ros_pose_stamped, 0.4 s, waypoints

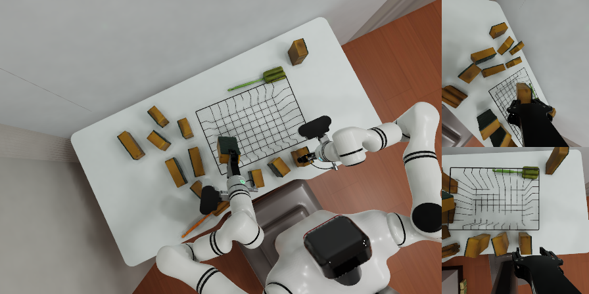R 232 -159 155, 0 0 -100, -10 -99 0, 62. L 361 90 231, 56 -20 -81, 65 -50 57, 27. Camera 329 139 1225, 7 -4 -100, -49 -87 0
right_pose: {position: {x: 0.2321, y: -0.1592, z: 0.1552}, orientation: {x: -0.999, y: 0.050, z: 0.001, w: 0.002}}
right_gripper: {position: 0.0620}
left_pose: {position: {x: 0.3611, y: 0.0898, z: 0.2306}, orientation: {x: 0.840, y: 0.444, z: 0.211, w: 0.230}}
left_gripper: {position: 0.0271}

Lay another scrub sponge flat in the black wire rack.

right_pose: {position: {x: 0.2313, y: -0.1593, z: 0.1548}, orientation: {x: -0.999, y: 0.050, z: 0.002, w: 0.003}}
left_pose: {position: {x: 0.4007, y: 0.0697, z: 0.2050}, orientation: {x: 0.725, y: 0.582, z: 0.246, w: 0.274}}
left_gripper: {position: 0.0199}
